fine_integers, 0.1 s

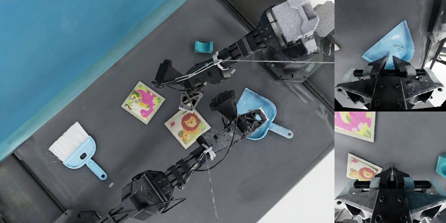R 117 -127 14, -1 0 -100, 48 -88 -1, 2. L -80 -193 19, -7 -44 -89, -18 -87 45, 16. Camera -37 123 1396, 12 -10 -99, -67 -74 0
11690,-12689,1444,-30389,-7821,145,216,-8002,-19298,1938,26616,-2696,-304,1650

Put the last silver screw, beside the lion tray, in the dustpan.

11837,-11973,3474,-29941,-7705,-390,0,-8004,-19319,1969,26597,-2707,-288,1692
